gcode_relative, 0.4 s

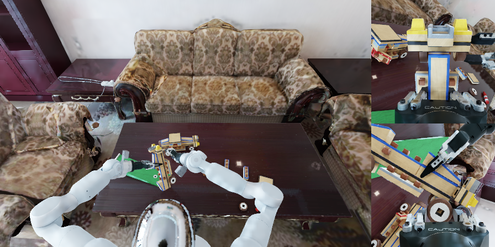R 611 99 300, 60 59 -54, 18 56 81, 51. L 580 155 227, 39 -81 -44, -60 -58 55, 31. Camera -81 -59 1262, 70 4 -71, 3 -100 -3

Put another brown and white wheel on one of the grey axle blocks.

T1 G91 G1 X-0.1 Y1.8 Z-2.8 A0.0 B0.0 C0.0 S10.9
T2 G91 G1 X0.0 Y0.0 Z0.0 A0.0 B0.0 C0.0 S0.0
